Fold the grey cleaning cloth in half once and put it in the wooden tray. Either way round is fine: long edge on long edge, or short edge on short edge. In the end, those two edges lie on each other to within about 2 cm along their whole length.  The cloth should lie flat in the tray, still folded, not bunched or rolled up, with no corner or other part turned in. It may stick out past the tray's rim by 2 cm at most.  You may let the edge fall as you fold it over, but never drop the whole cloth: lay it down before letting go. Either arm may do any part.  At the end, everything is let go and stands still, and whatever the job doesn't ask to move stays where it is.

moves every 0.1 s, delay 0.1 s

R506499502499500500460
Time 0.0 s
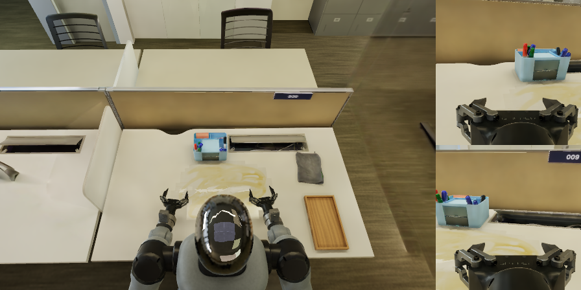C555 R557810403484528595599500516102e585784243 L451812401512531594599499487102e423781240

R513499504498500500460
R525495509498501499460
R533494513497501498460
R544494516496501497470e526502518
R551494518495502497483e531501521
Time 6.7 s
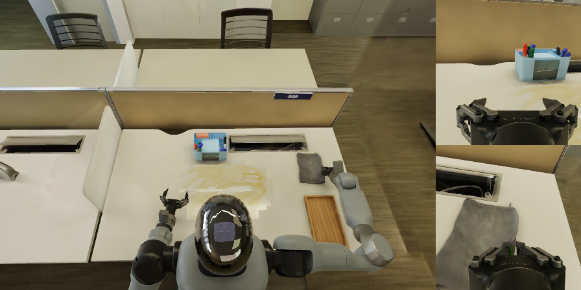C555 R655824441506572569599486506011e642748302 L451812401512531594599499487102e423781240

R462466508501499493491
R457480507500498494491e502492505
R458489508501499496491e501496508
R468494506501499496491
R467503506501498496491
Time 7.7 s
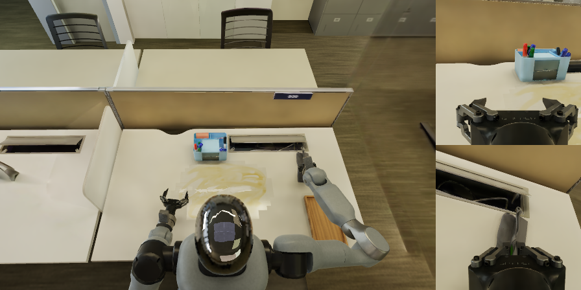C555 R627821444519570569594468507011e641749307 L451812401512531594599499487102e423781240

R486506503500499500521
R495501503501500500521e503491507
R493498503501500500517e504486508
R498492502501500499505
R499487499498495499500
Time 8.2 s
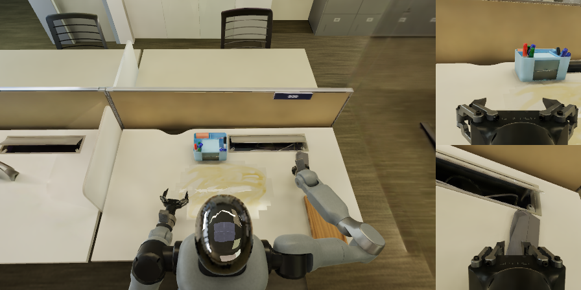C555 R621825444519570569594467508030e641750311 L451812401512531594599499487102e423781240

R501488494494490499500
R507486491493487497500e511465498
R509489488492486497500e511459499
R513491486491486497500
R514492487491486497500
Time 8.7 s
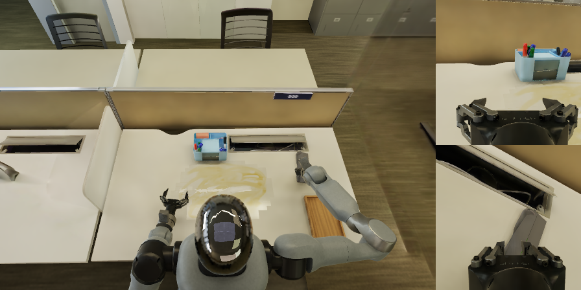C555 R621822438507579561588467533030e644738310 L451812401512531594599499487102e423781240

R514495487491486497500
R513496488492486497500
R512497488492486497500
R512498487491486497500
R512499488491486498500
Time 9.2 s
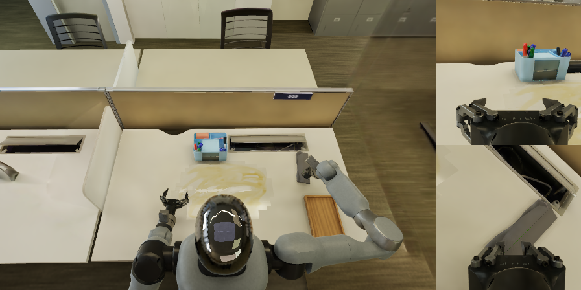C555 R625822429497589546573470562030e645730310 L451812401512531594599499487102e423781240

R511500489492486498500
R510502490492486498500
R508503491492487498500
R506501496496492499500
R504502498496493499500
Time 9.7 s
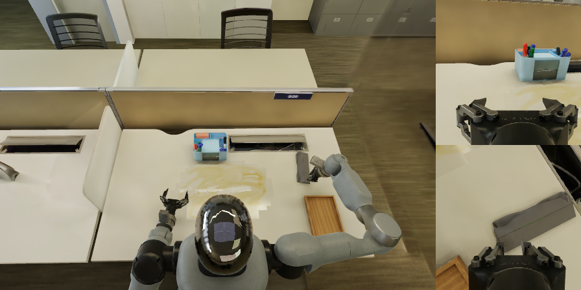C555 R630824422491595530553479582030e645730314 L451812401512531594599499487102e423781240

R504504496495492499500
R502503498496493499500
R503502498497494499500
R501503500497494500500
R502504500497494500500
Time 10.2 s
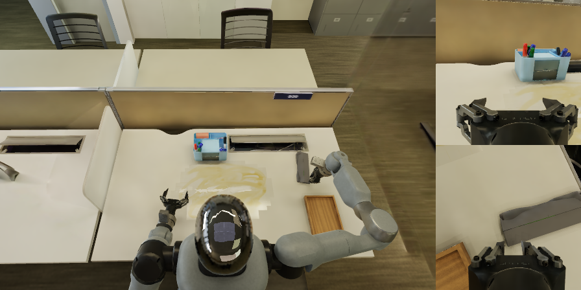C555 R632827419491597521542485590030e644731318 L451812401512531594599499487102e423781240

R501505500497494499500
R501503501498495499500
R499500503
R500498503
R500498502
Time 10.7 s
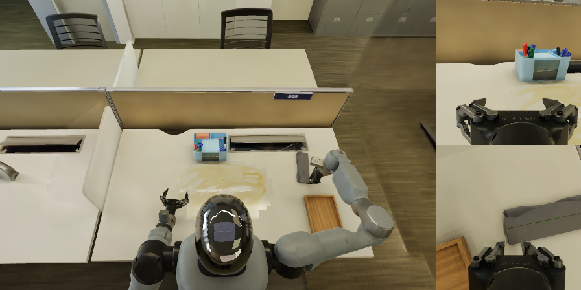C555 R632829419491598516535489593030e643732321 L451812401512531594599499487102e423781240

R499498502
R499498502
R500498501
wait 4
R499502498500502500500
R497504497500504500500
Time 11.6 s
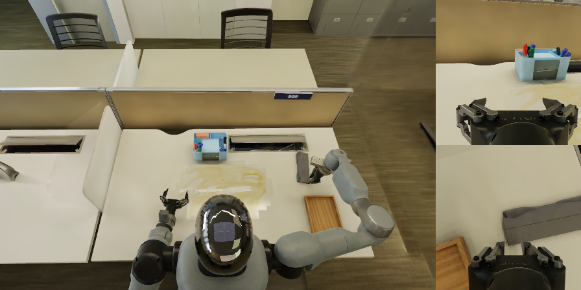C555 R632828419490598516535488593030e643731321 L451812401512531594599499487102e423781240

R496505495499504500500
R496506494499504500500
R498507496
R499508497
R499506498
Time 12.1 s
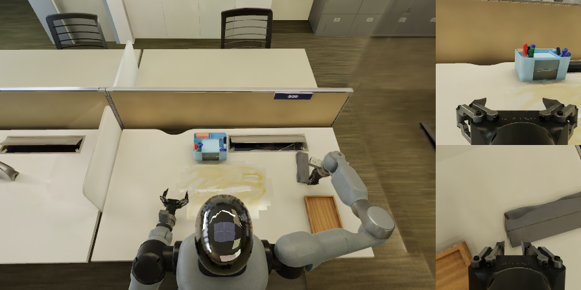C555 R631831418491598516540488591030e643732320 L451812401512531594599499487102e423781240

R499507499
R499508500
R499507499
R499507499
R500500500
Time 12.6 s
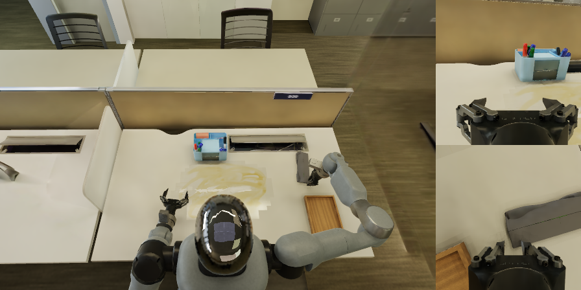C555 R631833418491598517541488591030e643732321 L451812401512531594599499487102e423781240

R500500500
hold
hold
R499501500500500500470
R499502500500500500470
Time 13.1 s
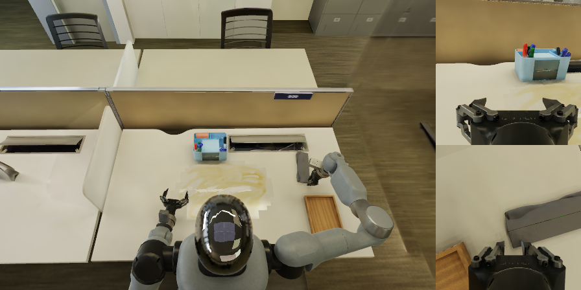C555 R631833418491598516541488591025e643732321 L451812401512531594599499487102e423781240

R499502499500500500481
R499502499500500500490
R500502499500500500490
R500502499500500500490
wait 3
R501490497502498500490
R501479495504497500490
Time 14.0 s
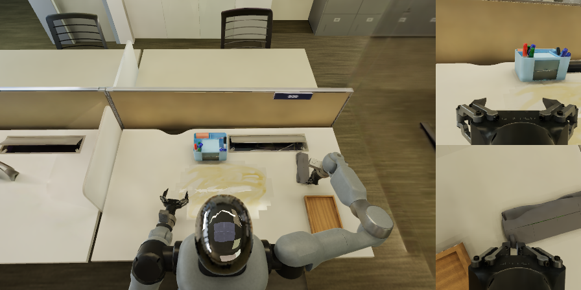C555 R631833418491598517540488591011e643732319 L451812401512531594599499487102e423781240

R508466485507495499490
R513457479510494499490
R516464473509495499490
R513475472508495499490
R511482472506495499490
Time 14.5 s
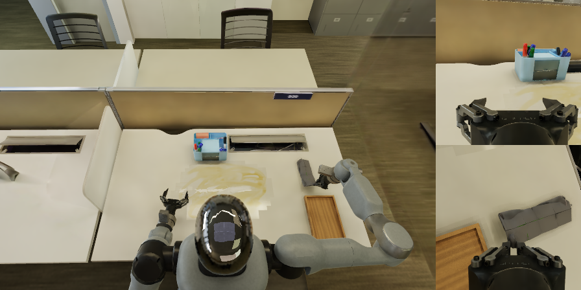C555 R636818408490595528532476592011e647723301 L451812401512531594599499487102e423781240

R511486469505496500490
R510489468505497500490
R511492466503498499490
R509494466
R508496465
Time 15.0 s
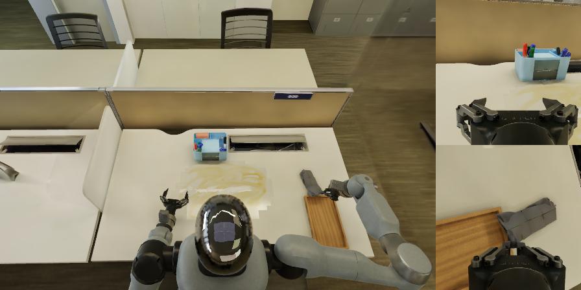C555 R642813392488593535526469592011e646713282 L451812401512531594599499487102e423781240

R508497465
R508499465e490476476
R507500465e489474478
R507501465
R505502465
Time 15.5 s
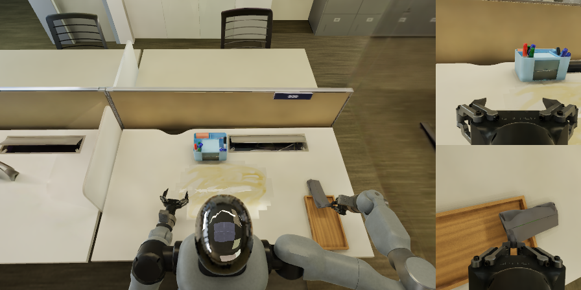C555 R646813375488593535525469592011e642703270 L451812401512531594599499487102e423781240

R503505464
R504506465
R503508465
R502510465
R501511466e490483492
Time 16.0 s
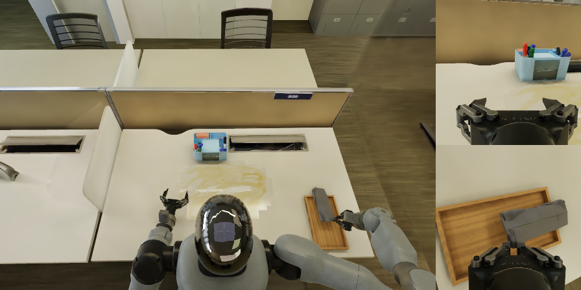C555 R648816357489593535525469592011e637695261 L451812401512531594599499487102e423781240

R501514471e494486498
R501516475
R500514481
R500511485
R501508488
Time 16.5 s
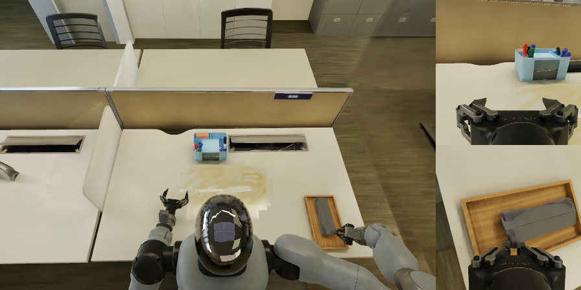C555 R648824345488593535525469592011e634691259 L451812401512531594599499487102e423781240

R502504492
R502504496
R503505497
R502506497
R501505497
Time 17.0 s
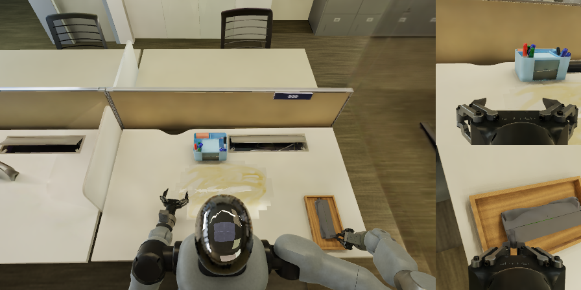C555 R648827341489593535526469592011e634691260 L451812401512531594599499487102e423781240

R501505497
R501506497
R501504499
hold
hold
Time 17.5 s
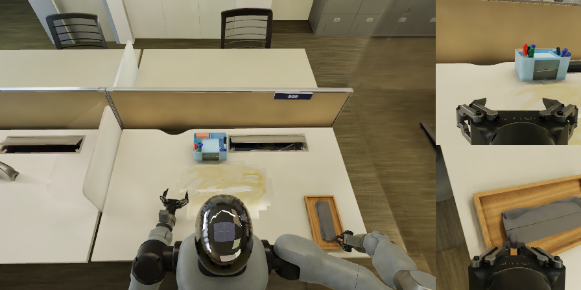C555 R648830339488593535526469592011e635691260 L451812401512531594599499487102e423781240

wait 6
R500500501501499500514
R500499501501499500513
R500499499500500500510
R500498500
R500489501500500500509
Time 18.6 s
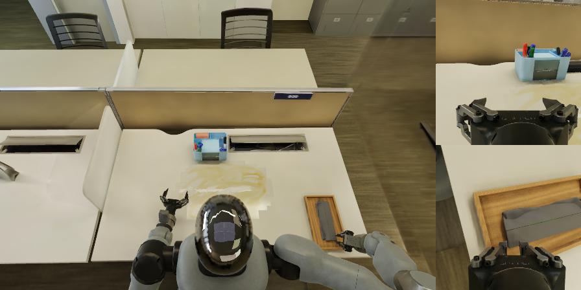C555 R649830340488593535525469592022e634691260 L451812401512531594599499487102e423781240

R501481502500500500509
R503471509501500500506
R504464514
R507462521
R509465525e498492503
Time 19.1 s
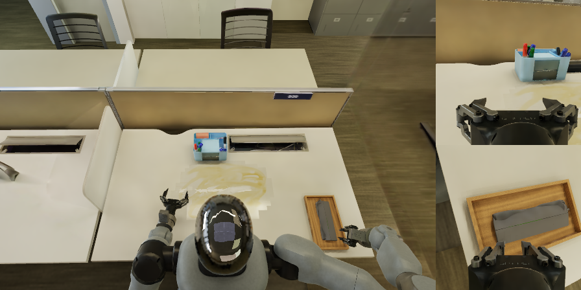C555 R650817343488593535526469592030e632688257 L451812401512531594599499487102e423781240

R510471524e501494507
R510477520
R506485516
R505490512
R503495506
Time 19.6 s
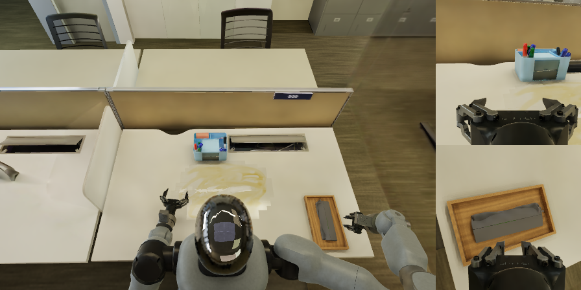C555 R653805354488593535526468591030e632687258 L451812401512531594599499487102e423781240

R502498502
hold
hold
hold
hold
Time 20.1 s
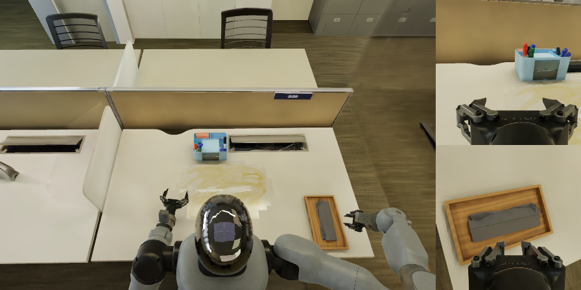C555 R653804355488593536525468591030e632687259 L451812401512531594599499487102e423781240

hold
hold
hold
hold
hold
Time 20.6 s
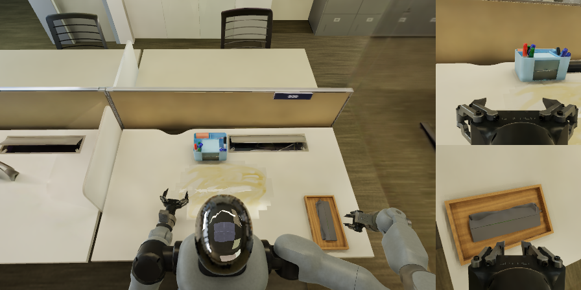C555 R653805354488593535525468591030e632687259 L451812401512531594599499487102e423781240

hold
hold
hold
hold
hold
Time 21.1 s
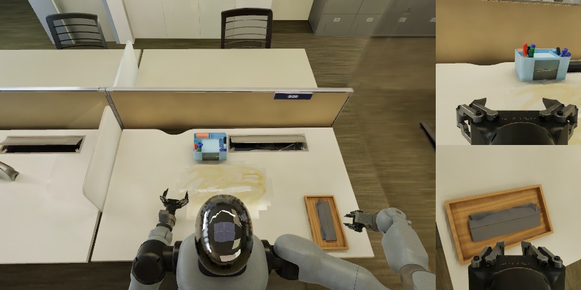C555 R653804354488593535525468591030e632687259 L451812401512531594599499487102e423781240

done
